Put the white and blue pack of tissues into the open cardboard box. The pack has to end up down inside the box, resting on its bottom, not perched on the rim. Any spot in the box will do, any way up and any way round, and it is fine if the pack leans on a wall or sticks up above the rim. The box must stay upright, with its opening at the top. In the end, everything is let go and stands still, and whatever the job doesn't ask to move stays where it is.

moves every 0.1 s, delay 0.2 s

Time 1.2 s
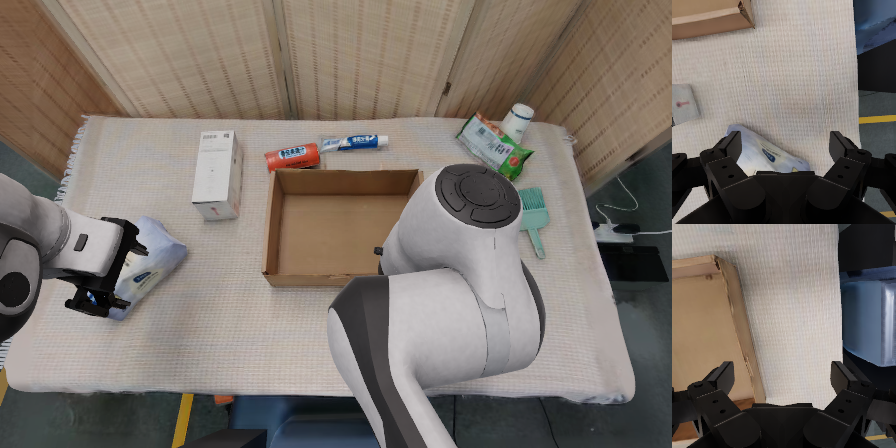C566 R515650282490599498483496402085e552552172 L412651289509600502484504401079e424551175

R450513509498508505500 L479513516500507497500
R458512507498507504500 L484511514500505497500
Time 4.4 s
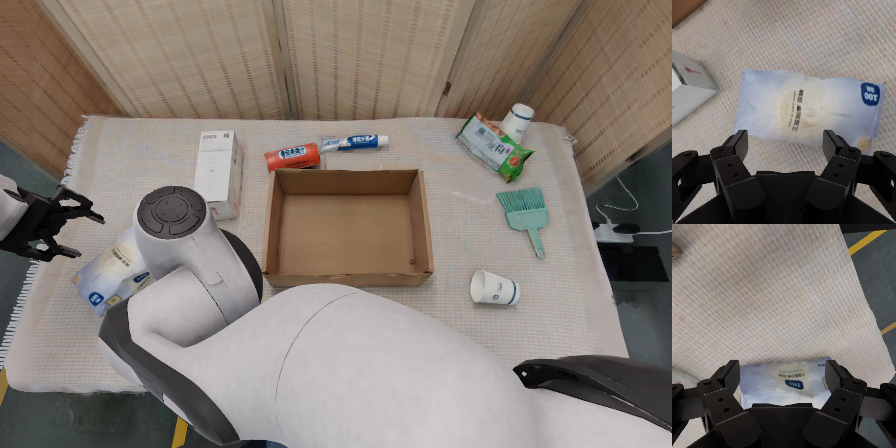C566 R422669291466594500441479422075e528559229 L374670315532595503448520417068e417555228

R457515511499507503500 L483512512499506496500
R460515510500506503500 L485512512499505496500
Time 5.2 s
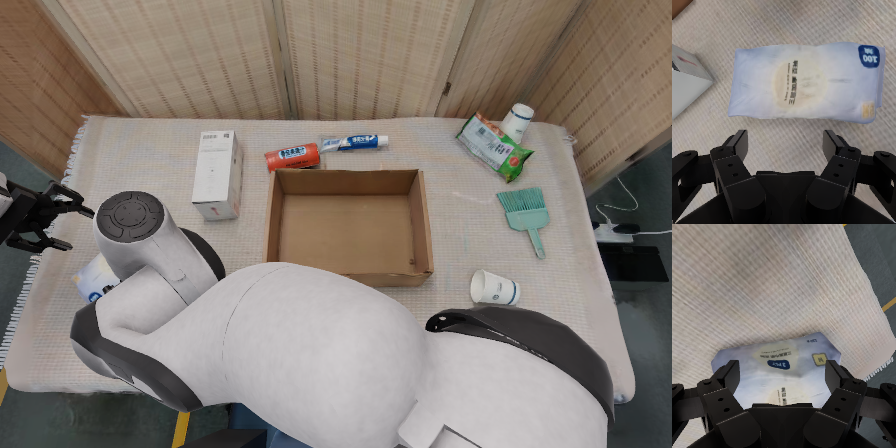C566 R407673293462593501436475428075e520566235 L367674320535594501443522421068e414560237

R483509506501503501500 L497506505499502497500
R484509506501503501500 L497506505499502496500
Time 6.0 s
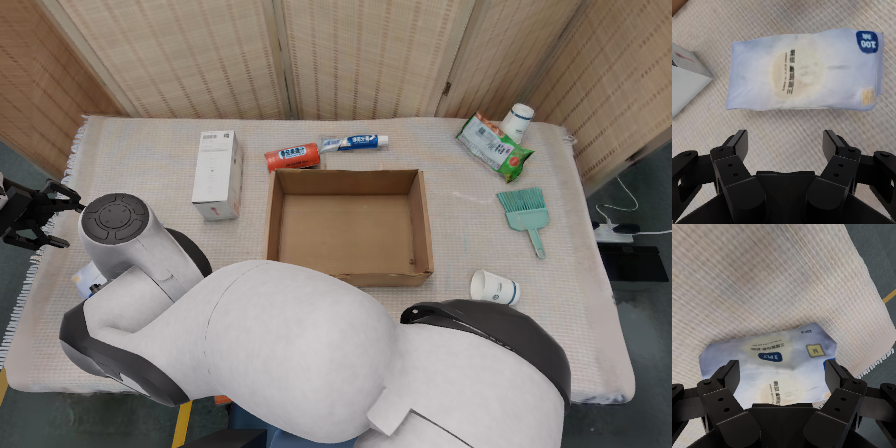C566 R402674293461592502435474429075e517568237 L365675321536593501442523422068e413562240

R495506503 L501503502
R496505502 L501504502
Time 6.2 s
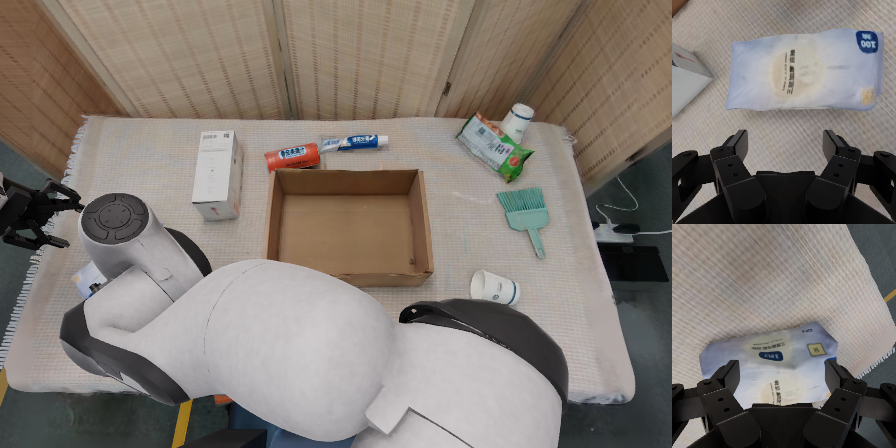C566 R402675294461592503434474429075e516569237 L365675321537593500442523422068e413562240

R498502501 L500503501
L500502501
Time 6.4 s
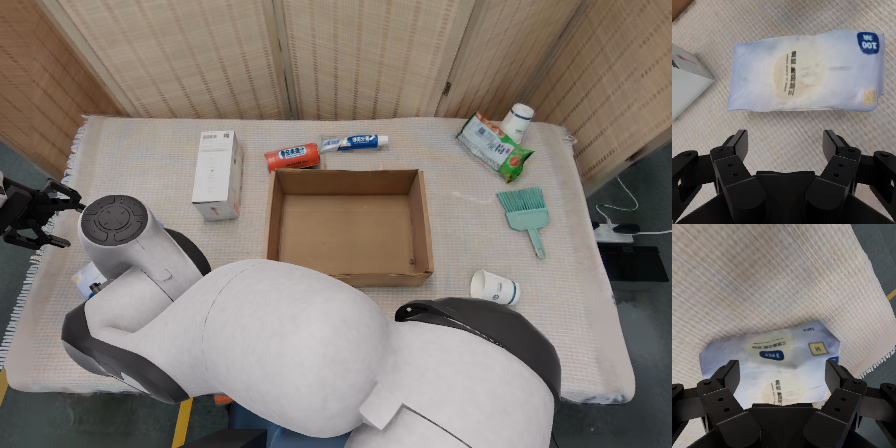C566 R401676294461592503434475429075e516570238 L365675321538593500442524422068e413563241

hold
R501498500
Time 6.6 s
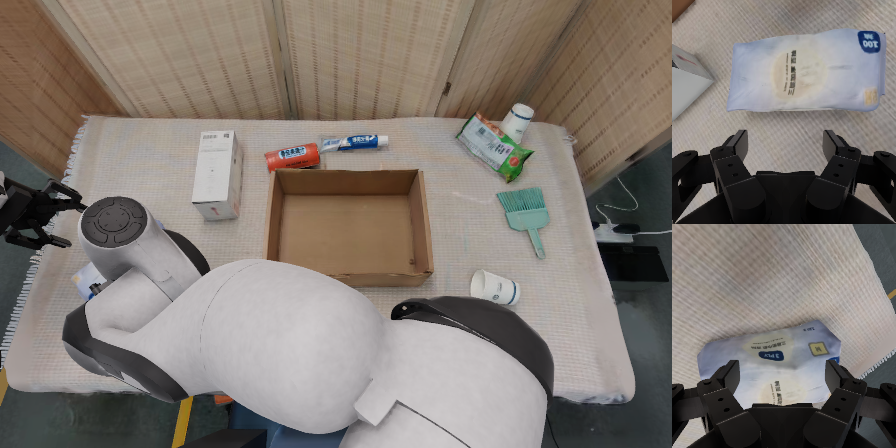C566 R401676294461592503434475429075e515570238 L365676321538592499442524422068e412563242

hold
hold
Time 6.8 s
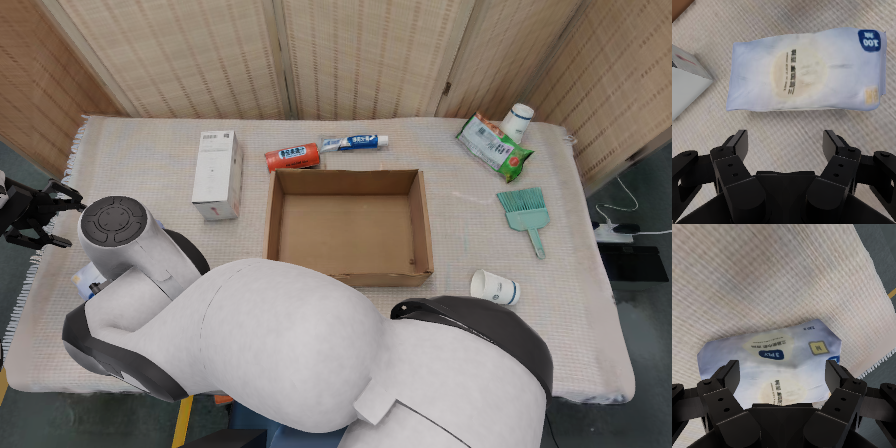C566 R401676295461592503434475429075e515570238 L365676322538592499442524422068e412563242

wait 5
R500510502499499500500 L502510498501499500500
R498521506498498501500 L503521497501498500500
R498535507 L503535496
R496547508499498502500 L501548497501498501500
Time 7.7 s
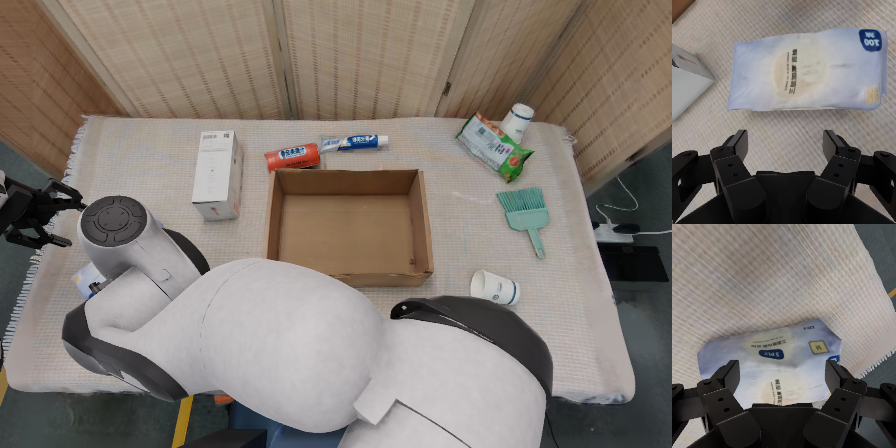C566 R401677294461592503434474430075e515571238 L365676322539592500442524422068e412563242

R495544508499498502500 L500546498
R493546508500498502500 L500549497
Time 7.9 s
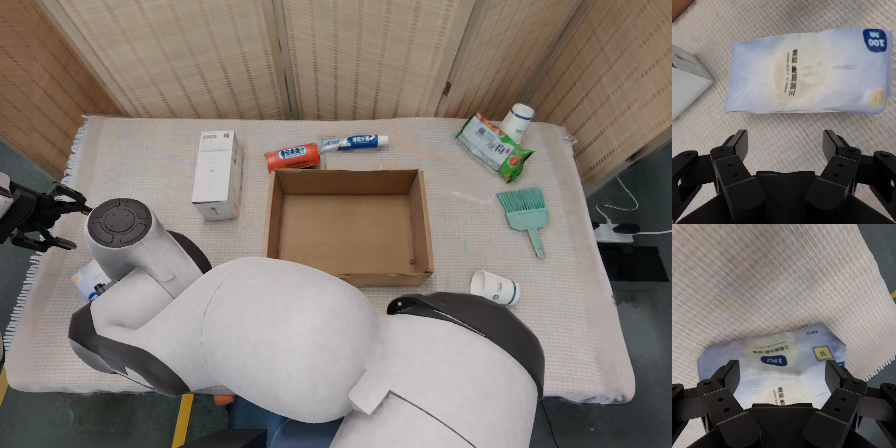C566 R401682295461592502434474430075e514573240 L366681321540592500443525422068e412564244

R490545508500498502500 L501549497
R490535508501498502500 L500539498
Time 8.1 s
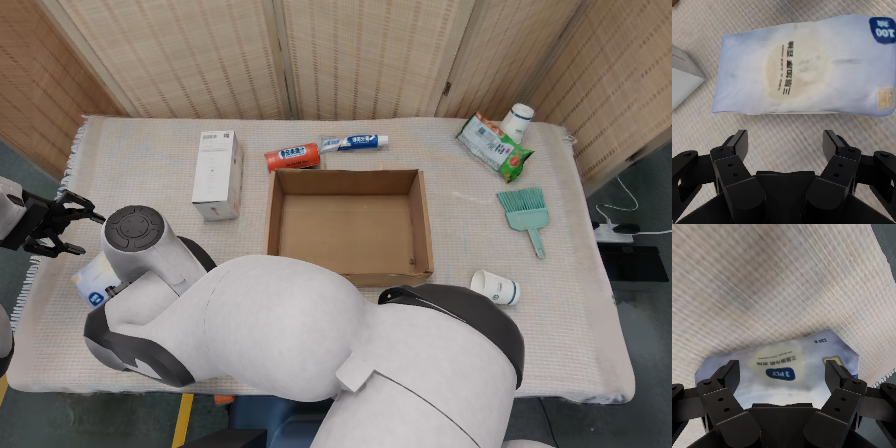C566 R402689295461592501434473430075e512576243 L367688320540592500444525421068e411566246

R485527511501498502500 L504531494
R481520514 L508523492
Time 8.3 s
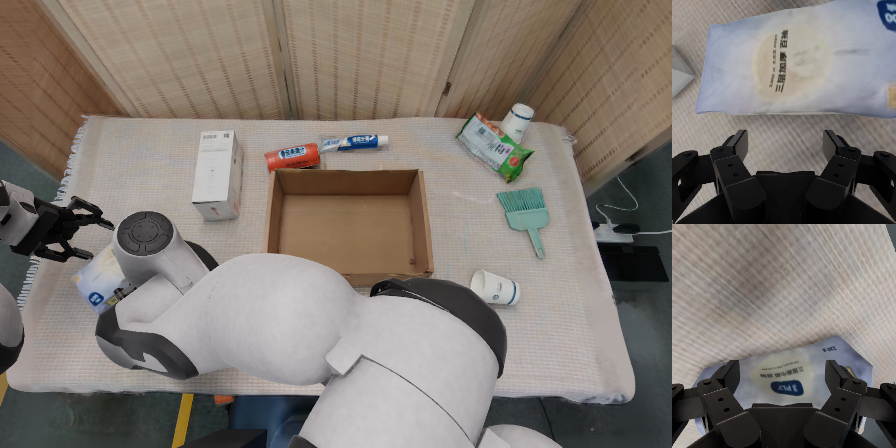C566 R401695296461592501434473430075e511579245 L367694320540591500444525421068e411568248

R479512516 L510514490501499503500
R480507516 L510508490501499503500
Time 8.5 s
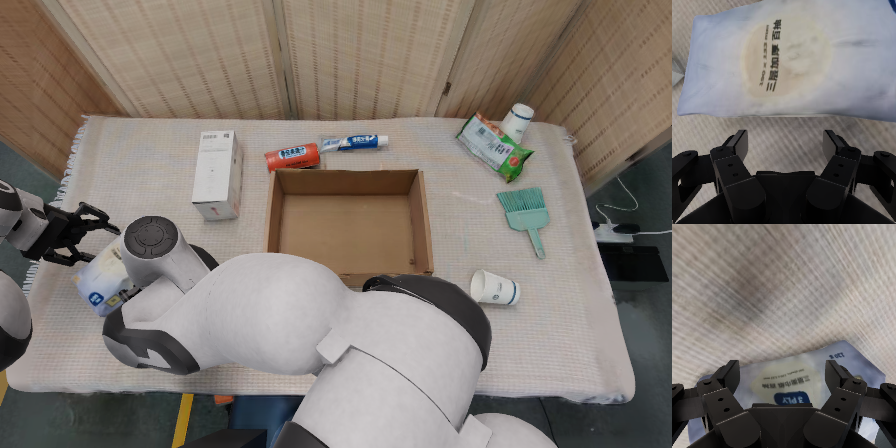C566 R400698297461592501434473430075e509582246 L368698319540591500444525421068e411570250

R482505514 L510504490502499503500
R485504512 L511500491502499502500
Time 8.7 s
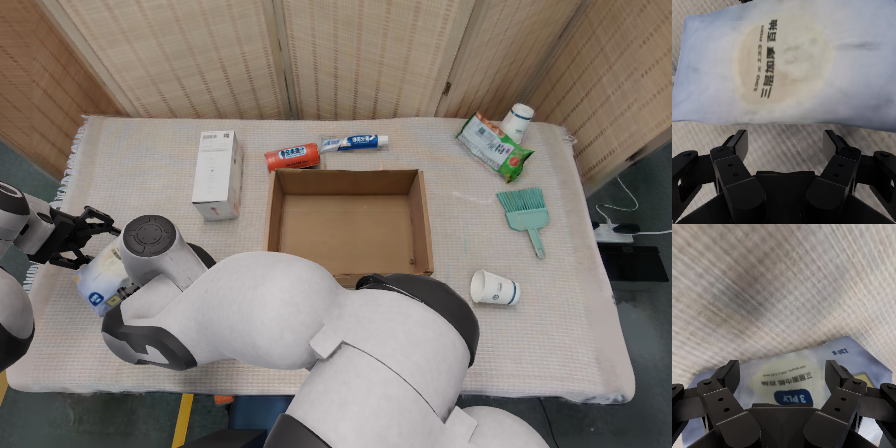C566 R397699299460591502434472430075e507585247 L369700318540592500444524421068e411570250

R487504511 L512498490
R487504511 L514498489
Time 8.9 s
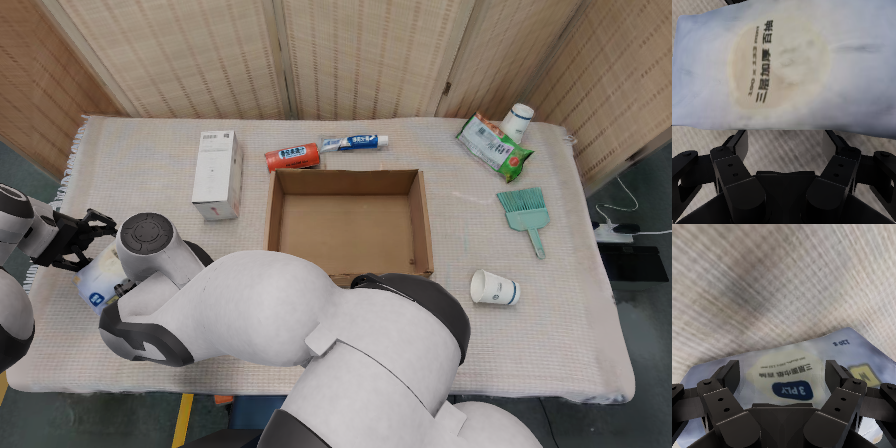C566 R395699300459591502434472430075e506586247 L370700317540592500444524421068e411569249

R489500509 L513494490
R490496509 L514490490
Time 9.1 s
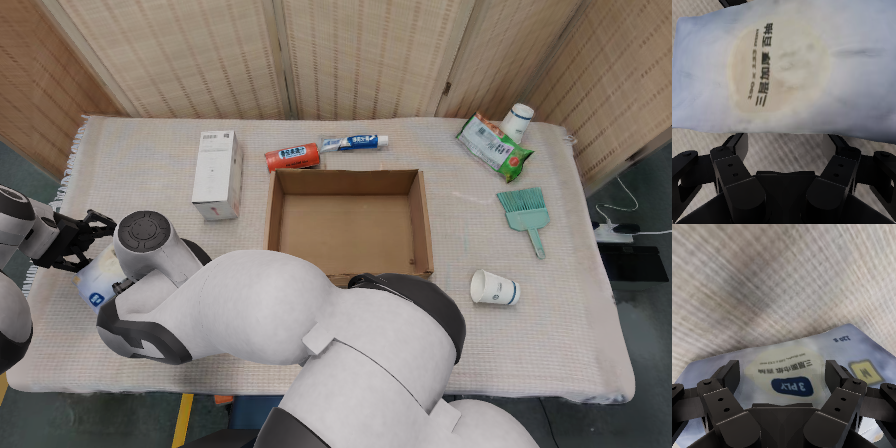C566 R395699300460592502434473430075e506586247 L370700317539592501444525421068e411569249

R492483509 L514478490
R493471508 L513466490
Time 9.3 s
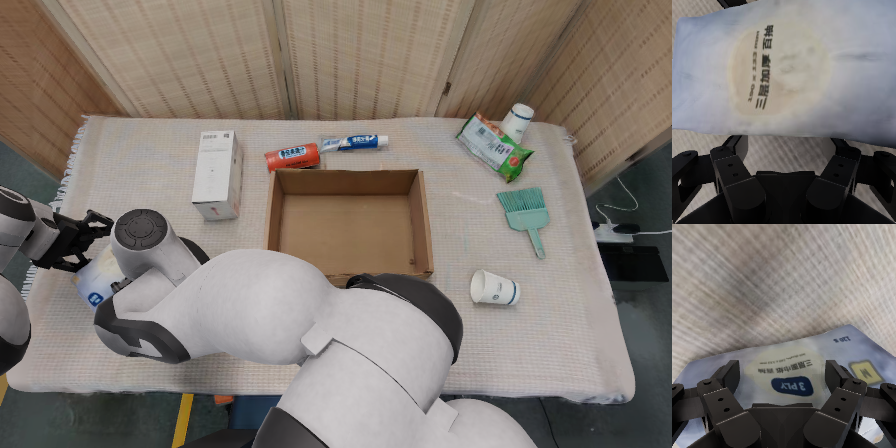C566 R394699300460592502435473430075e506587247 L370700317539592502444525421068e411568248

R496460506 L512457490
R499453502 L511450489
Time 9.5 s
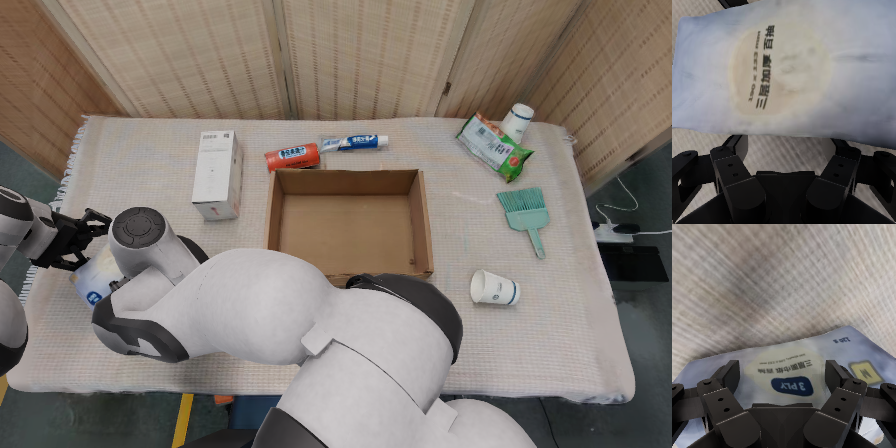C566 R394696301460592502435473429075e506586247 L369696319538592503443526422068e412566246

R500463500 L512462487497500499500
R501476499 L513475486496500499500
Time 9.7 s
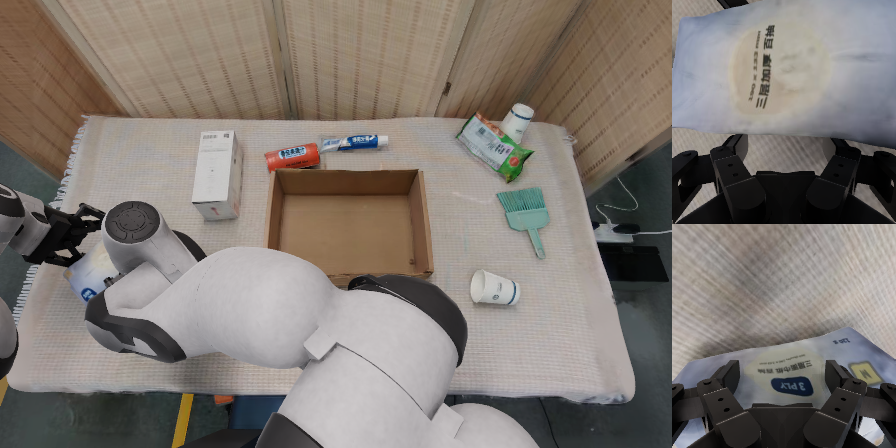C566 R393691302460592502435474429075e507584246 L369691319538593504443527422068e412565244

R501489498 L513489486496500499500
R501497498 L513497485495500500500
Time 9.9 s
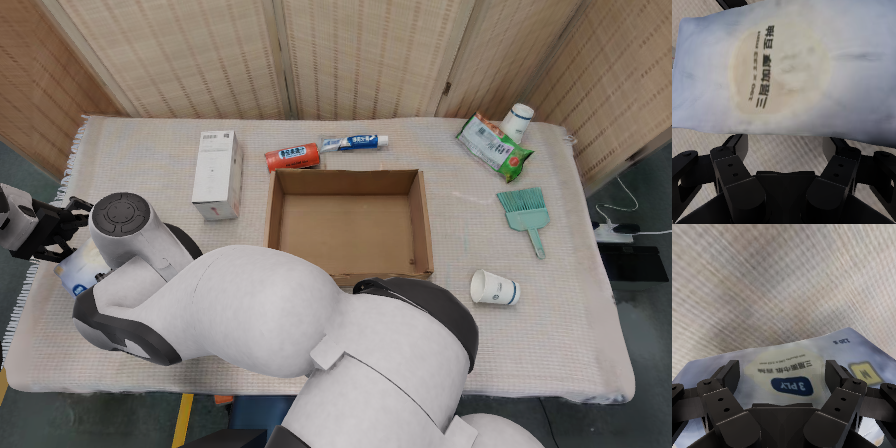C566 R393686302460592503436474428075e508581244 L369685319538592505443527422068e412562241

R501499498 L513500486495499500500
L512500486495499500500
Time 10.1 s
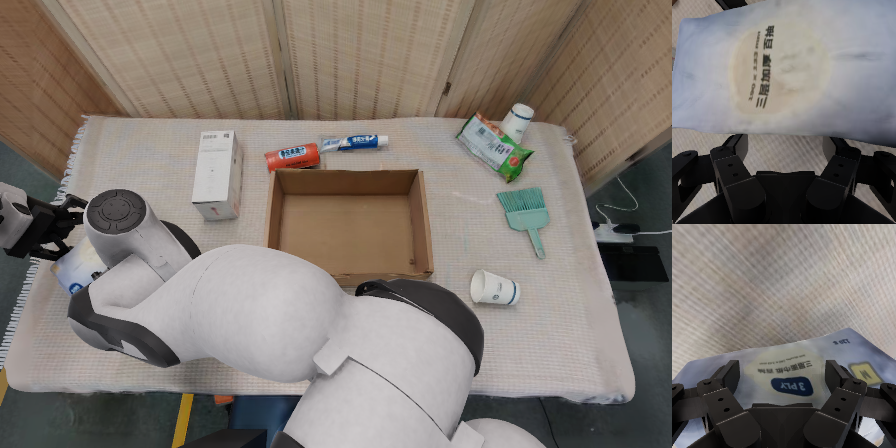C566 R393685302460592503436474428075e508581244 L369685319538592505443527422068e412562240

R500497501 L511498488496499499500
R498496503 L510497490
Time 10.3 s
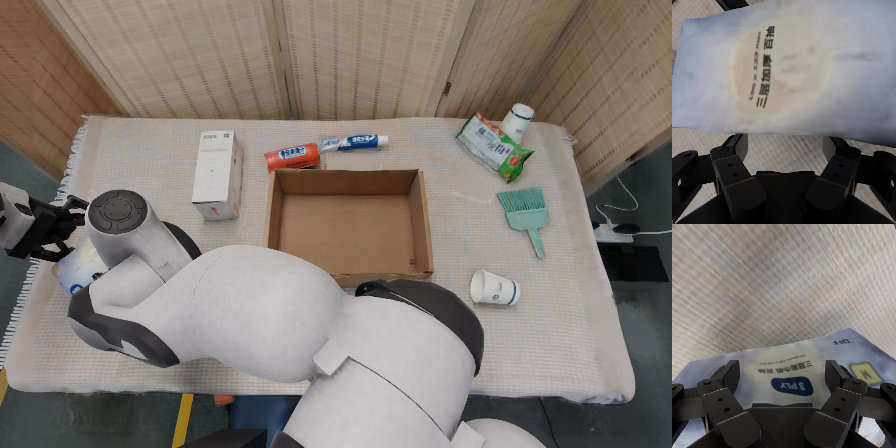C566 R394686301461592501435473429075e508581244 L370686318537593503443525422068e413562241

R497496504 L509496491
R497496504 L509496491
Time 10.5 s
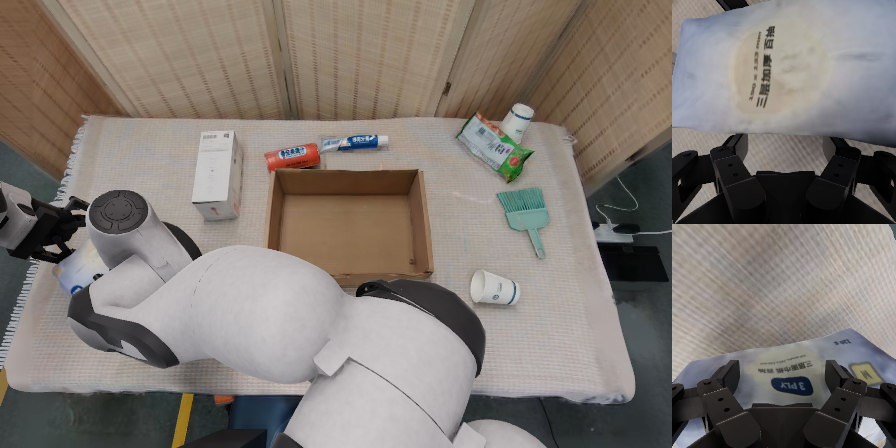C566 R394686301461592501435473429075e508580244 L370686318537593502443525422068e413562241

R497496504 L509496492
R497496504 L509496492
R497496504 L509496492
R497496504 L509496492
R497496504 L509496492
R497496504 L509496492
R497496504 L509496492
R497495505 L509496492
R500486507 L516486492499500499500
R503476509 L523477492499501499500
R513460511500502501500 L534460493499502499500
R521446512501503502500 L544447495499503498500
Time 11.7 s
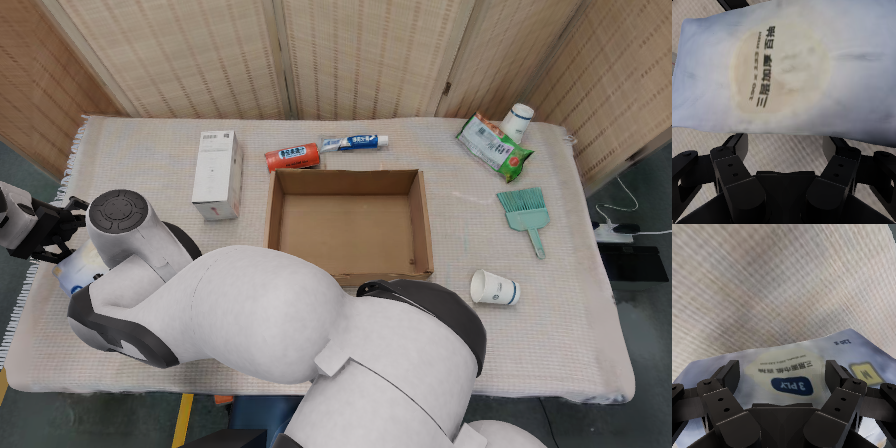C566 R395685301461592501435473429075e509579244 L370685318537593502443524422068e414561239

R535441514501504502500 L558443497498504497500
R545441514502505502500 L569443497498505496500
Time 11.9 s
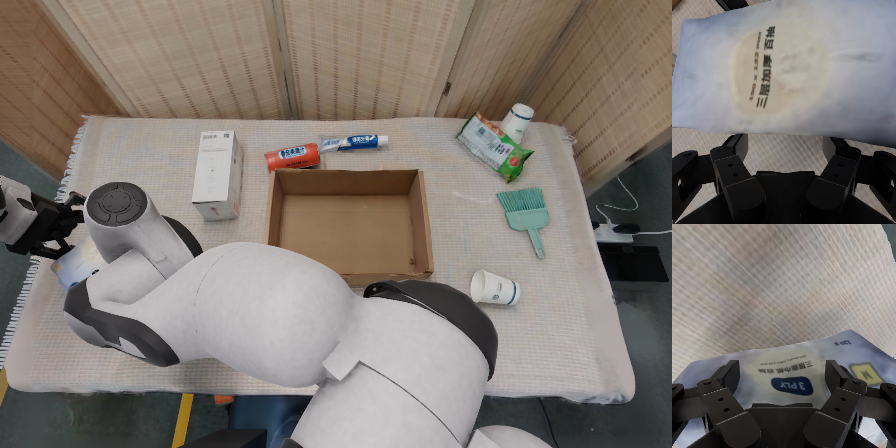C566 R399677302462592501433473431075e513575242 L375676320535594502441524423068e416558235

R549455513502506502500 L572457497498505496500
R548468512502506502500 L571471496497505496500
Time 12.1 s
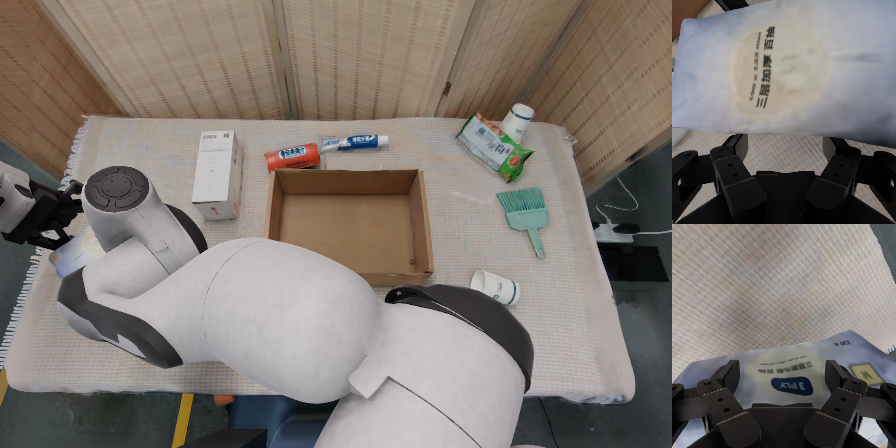C566 R406669304462592501432473432075e518569238 L382668322535594501439524425068e418556230

R544479511502506502500 L567482494497505497500
R530487509502504502500 L551490491497504497500
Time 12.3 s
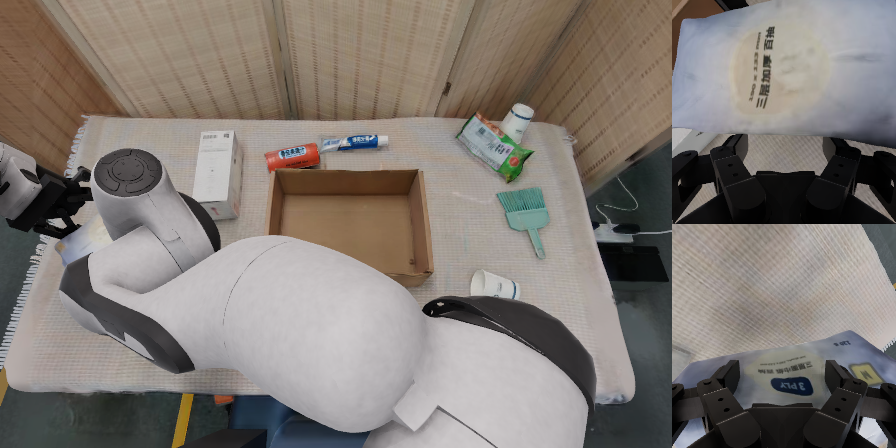C566 R412665305462592502430473434075e522565236 L389664324536593501437525426068e419554228

R528492510502504503500 L549494492497504497500
R529494512502504503500 L550496493497504497500
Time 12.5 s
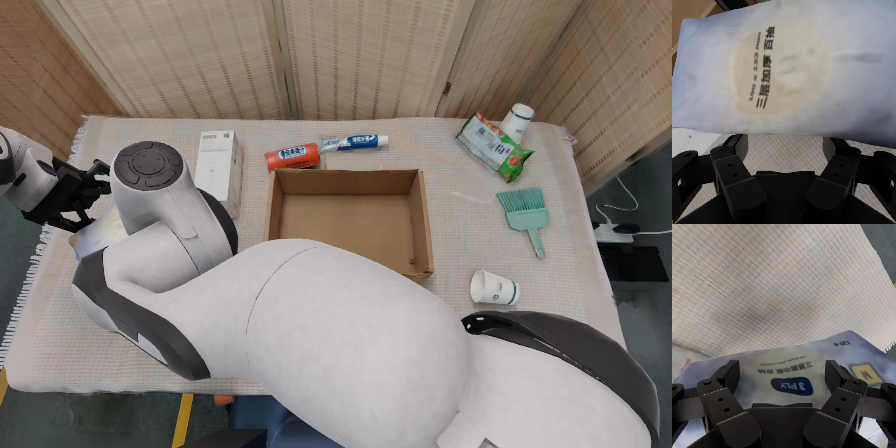C566 R419663305463593503428473436075e525562233 L396662325536593500435525428068e420554226

R534494515503505503500 L555496496497504498500
R527494515503504503500 L547496496498503498500
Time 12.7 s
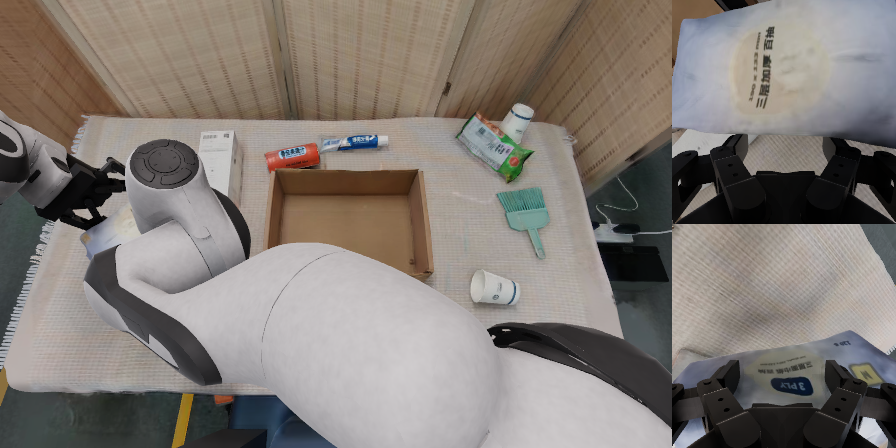C566 R425663305463593503427473437075e528560231 L403662325537593498434525429068e422553226

R529494516504505503500 L549495497498503498500
R530495517504505504500 L551495498499503498500
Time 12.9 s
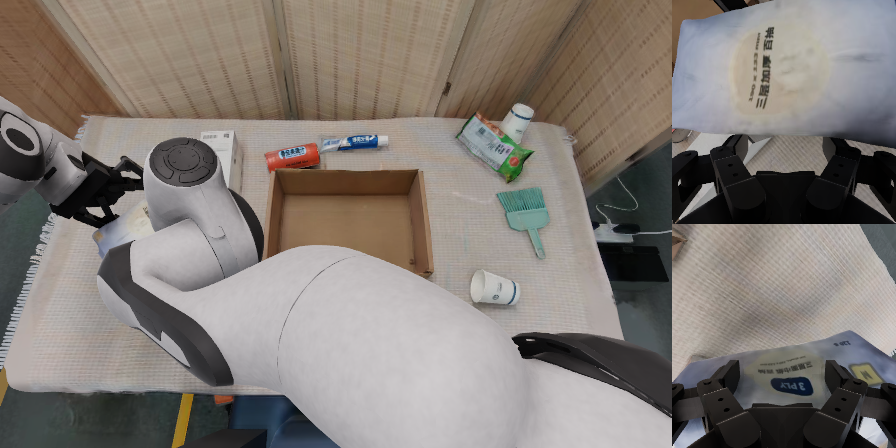C566 R429662306463593503426473439075e530559229 L408662326537593497432524430068e422553226

R535495518505506504500 L555495499499504498500
R527496518505505504500 L547496498499503498500
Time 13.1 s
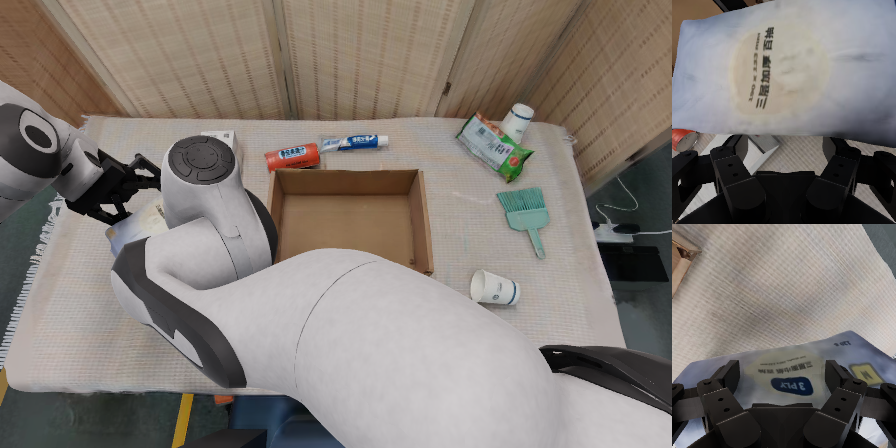C566 R434662306463593503425472440075e532557227 L413662327537593495431524432068e424553226

R529496519505505503500 L549496499499503498500
R531495520505505503500 L550496500499503498500
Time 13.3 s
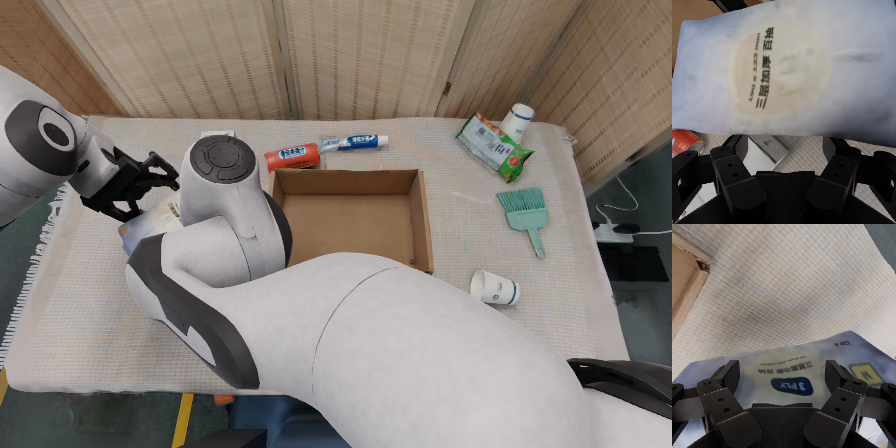C566 R441662307463593504423472442075e534555225 L420662328536593494429524434068e425553226

R536496522505505503500 L555496502499503498500
R528496521505505503500 L547496501499502498500
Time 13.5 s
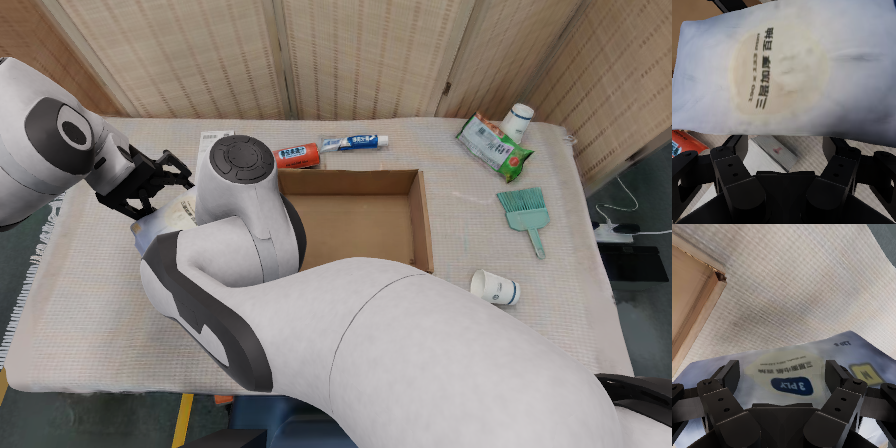C566 R446662308463593504422472443075e536554223 L426662329536593494428523435068e426553226

R531495522506505503500 L550496502499503498500
R532495523506506503500 L552496503499503497500
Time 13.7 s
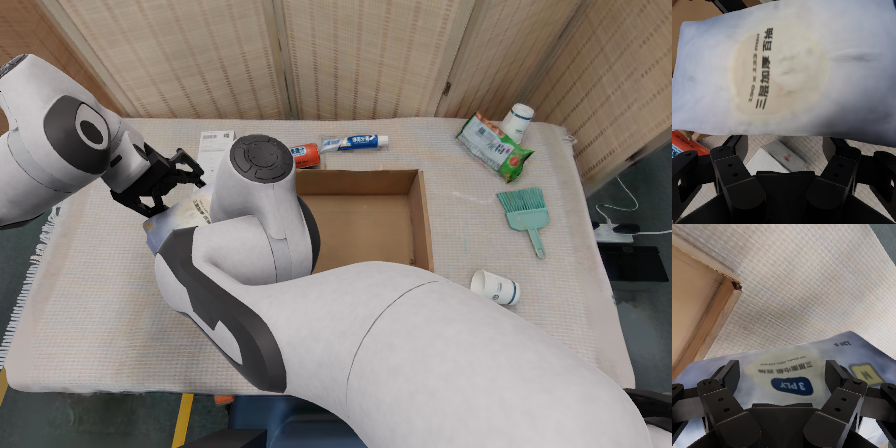C566 R452662309463593505422472445075e537553221 L431662330535593493426523436068e427553226

R537495525506506503500 L557496505499503497500
R530495524505505502500 L549497504498502497500
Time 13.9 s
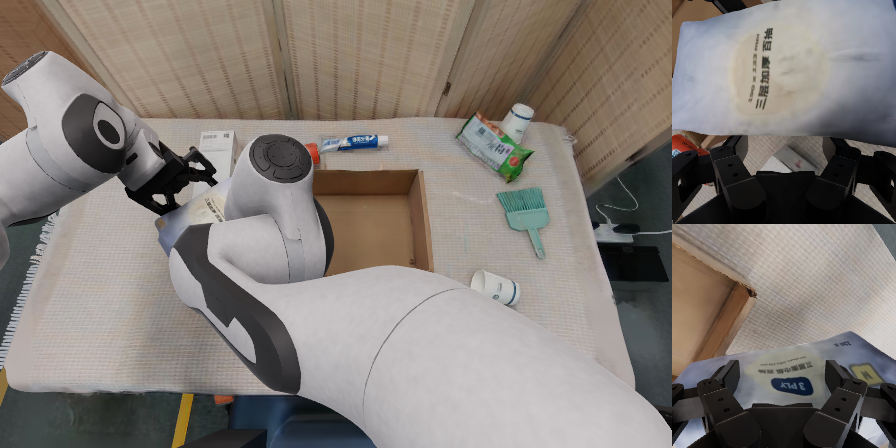C566 R455662309463593505421472445075e539553220 L435662331535593493425523438068e428553227

R533496525505506502500 L551498504498502497500
R534496525505506502500 L553498504498503497500
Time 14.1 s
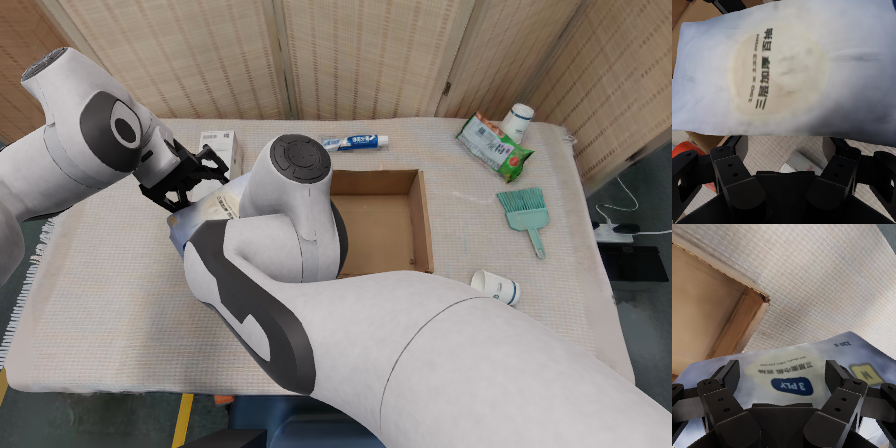C566 R462662310463593507420472447075e540552217 L443661333534594493424523439068e429554227

R539496526505506502500 L558498505498503496500
R532495524505505502500 L550498503497502496500
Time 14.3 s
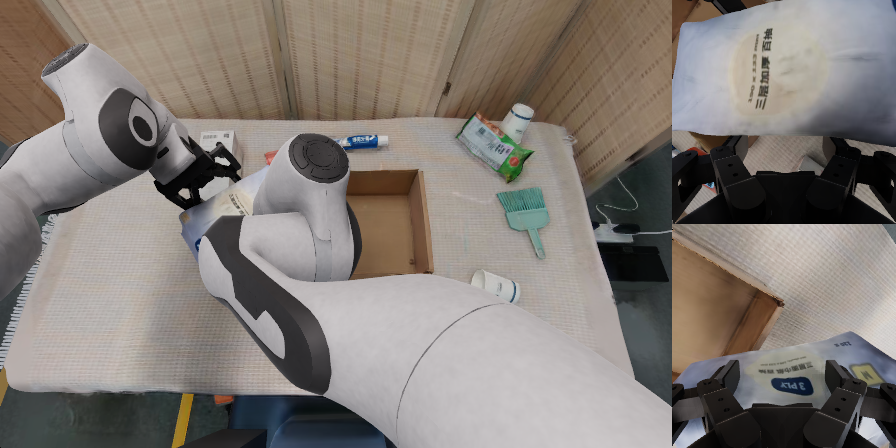C566 R465662311463593507419472448075e541551216 L446662333534594493423523440068e430554228

R534495524505505502500 L552498503497502496500
R536495524504506502500 L554498503497502496500
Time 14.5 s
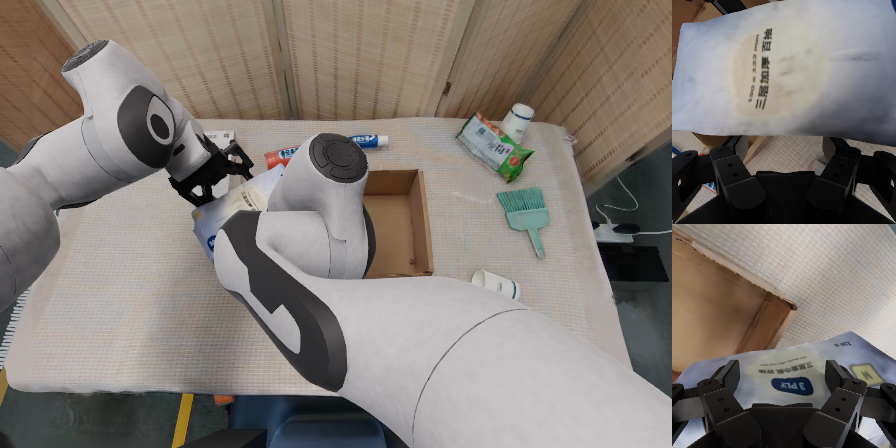C566 R471662312463593509418472449075e542551215 L453662335534594492422523442068e432555230

R540494525504506502500 L559498504497503497500
R532494524504505502500 L551498503497502497500
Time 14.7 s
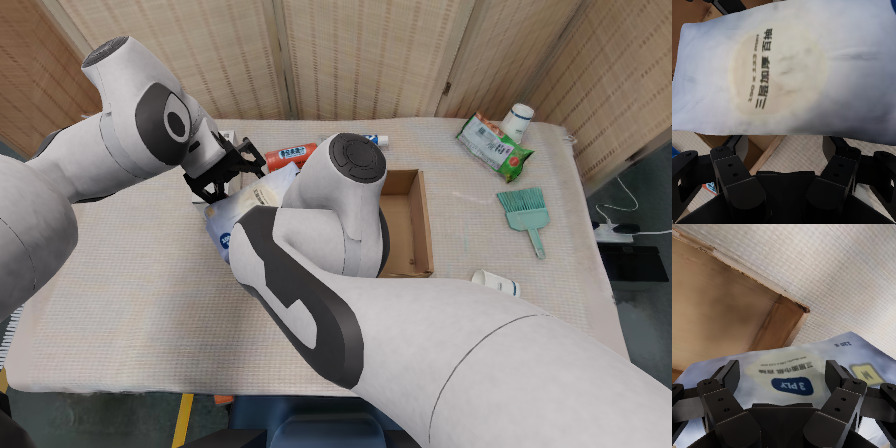C566 R478663313463592510417472451075e543550213 L459661337534594492421524443068e433556231

R534494524504505501500 L553499503497502497500
R536494524503505501500 L554499503497502497500
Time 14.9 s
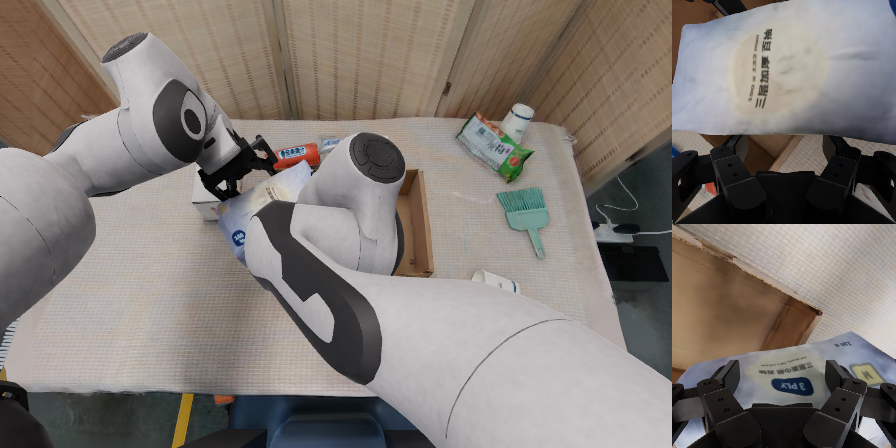C566 R484663315463592511417472452075e544550212 L465661338534594491420523445068e435556233

R540494525503505502500 L559499503497503497500
R532493523503504502500 L550499501497502497500
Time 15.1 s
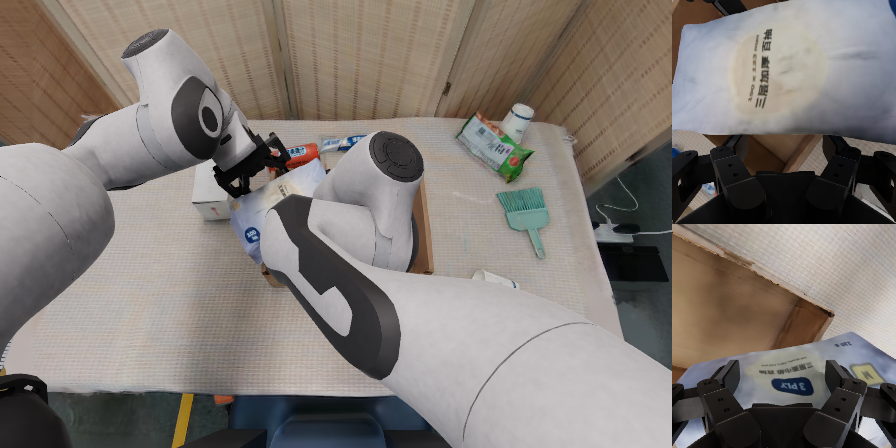C566 R489663316464593511416473454075e545550211 L471661339534594491420523446068e437557234

R534495524504504502500 L552501502497502497500
R536497524504505501500 L554503502497502497500
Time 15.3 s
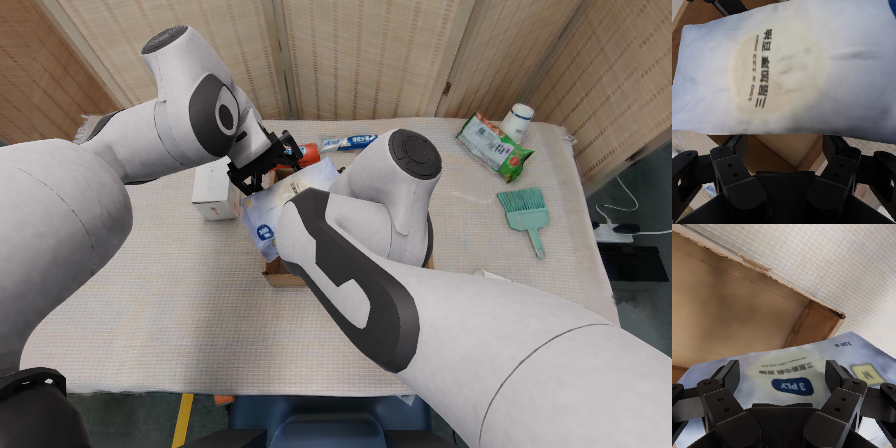C566 R495663317464592511415472455075e546549211 L477661341533594490419524447068e438559236

R540498525504505501500 L558505503497502497500
R532498523503504501500 L550504501497502497500
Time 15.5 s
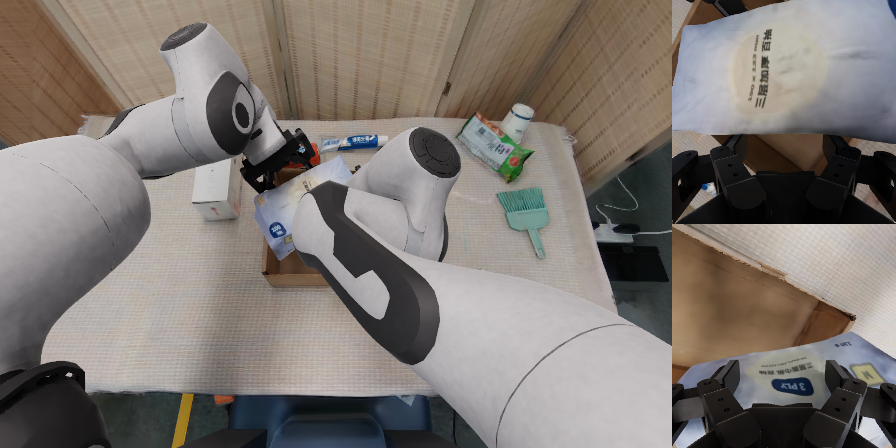C566 R498663317464592512415472455075e547549210 L481662341533594490418524447068e439559237

R528508523503504502500 L546515500497502497500
R525518523503503502500 L542525500497501497500
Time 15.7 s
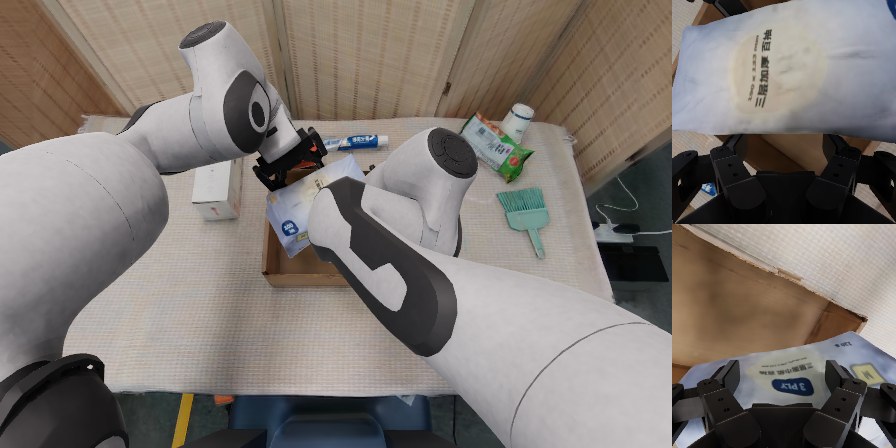C566 R505664318464592512414472457075e548549210 L488663343533594490418524448068e442561240

R524527524504503501500 L542533501497501497500
R518536525504503501500 L535543501497500497500
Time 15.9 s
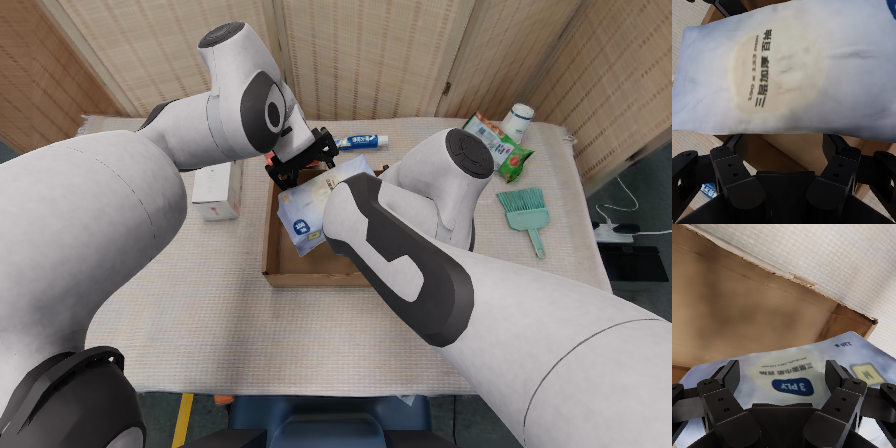C566 R508666318463592512414471457075e548549211 L491664343533594489417523449068e443562241

R511543525505503500500 L528550501498500497500
R504543525505502500500 L521549501498500497500
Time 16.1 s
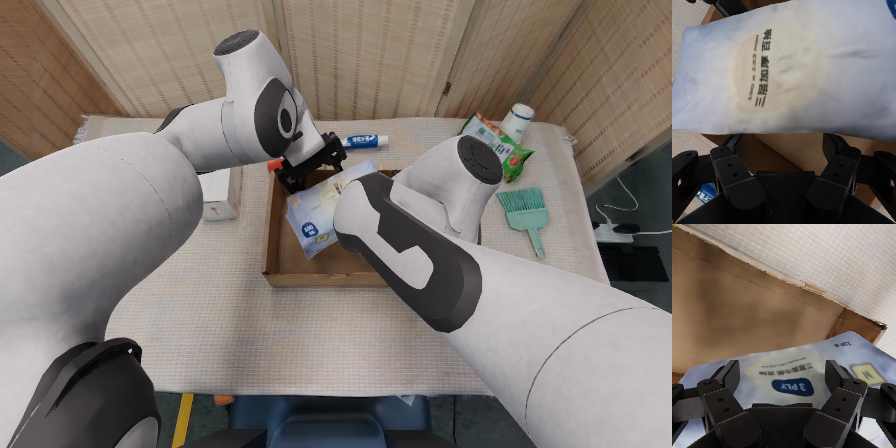C566 R512673318463592512414471458075e548550215 L495671343533594488417523449068e445565244

R500544524505502500500 L517550500499500496500
R497541524505501500500 L515547500499501496500
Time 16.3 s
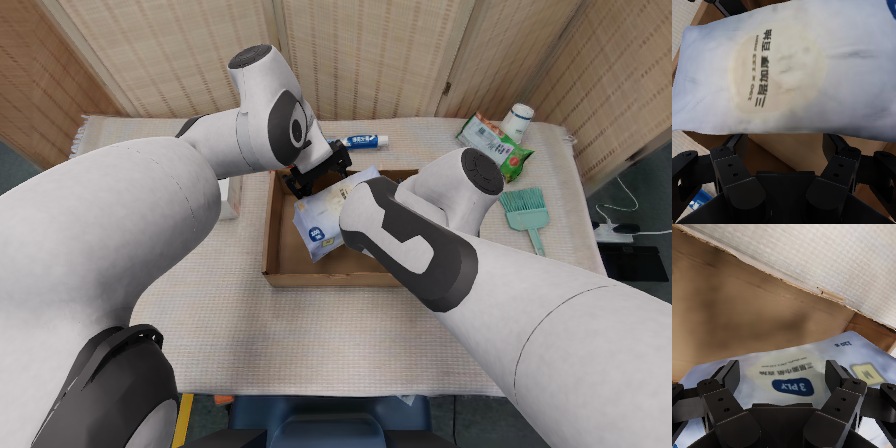C566 R514680319463592512414471459075e548551220 L496678343533594487417522448068e446568247

R496535524505501500500 L514540500500501496500
R495530522505501499500 L512534501500501496500
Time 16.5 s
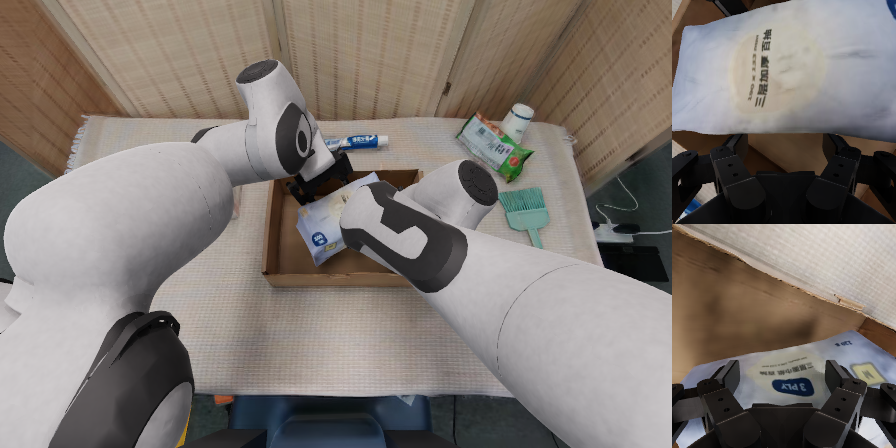C566 R514685319463592512414471459075e548553223 L497684343533594487417522448068e447570249

R495524522505501500500 L511528503500501496500
R495519521505501500500 L510523504500501496500
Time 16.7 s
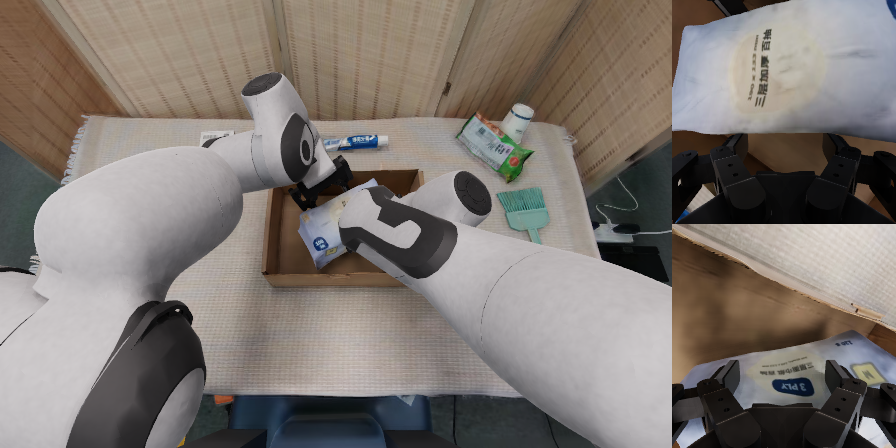C566 R515691318463592513414471459075e547554228 L497690343533594486417521448068e448572252

R496515521504501500500 L509519506501501496500
R497510521504501500500 L510514506501500496500
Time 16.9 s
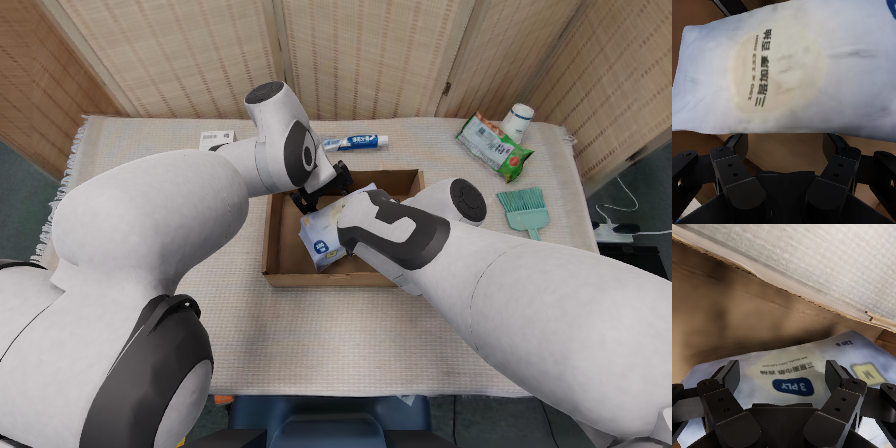C566 R514694318463592513413471459075e547556231 L497693343532594486417521448068e449574253

R497508521504500500500 L510512507501500496500
R497508520504500500500 L509512508501500496500
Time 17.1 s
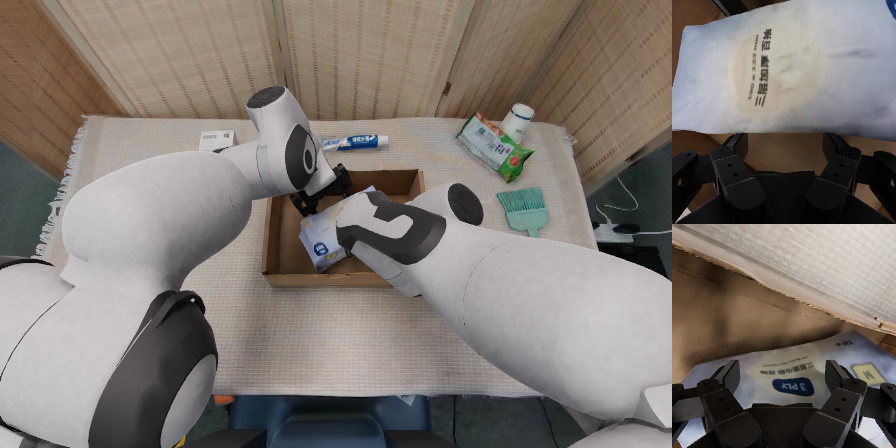C566 R515696318463592513413471459075e547556232 L497695343532594486417521448068e449574254

R498509520504500500500 L509512508501500495500
R498510519504501500500 L509513508501501495500
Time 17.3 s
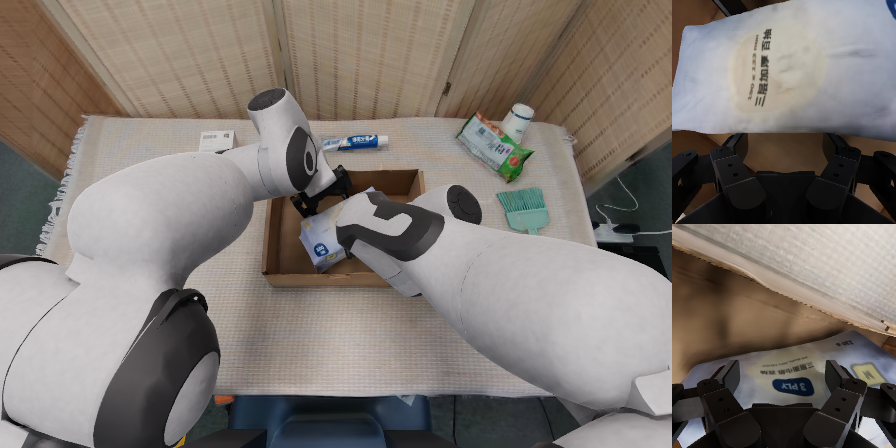C566 R515697318463592513413471459075e546557233 L497696343532594486417520448068e449575254

R499511518504501500500 L509515509501501496500
R499510517504500499500 L509513508502500496500
